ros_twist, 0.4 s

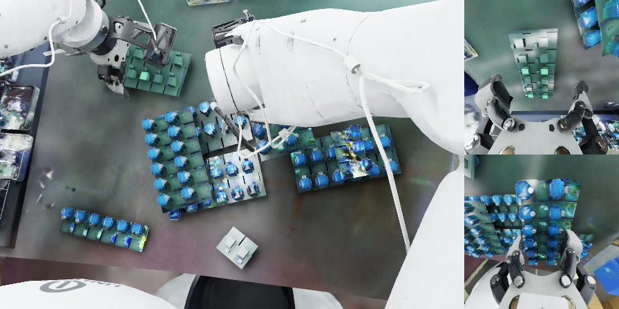R 430 -116 118, 24 6 -97, 30 -95 2, 76. L 529 143 74, 6 -16 -99, -97 24 -9, 120. Camera 146 -200 843, 25 18 -95, 5 -98 -17

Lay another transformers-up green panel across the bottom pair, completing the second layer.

right_twist: {linear: {x: -0.056, y: 0.091, z: -0.002}, angular: {x: 0.02, y: 0.01, z: -0.02}}
right_gripper: {position: 0.035}
left_twist: {linear: {x: 0.013, y: 0.006, z: -0.001}, angular: {x: -0.02, y: -0.01, z: 0.05}}
left_gripper: {position: 0.120}
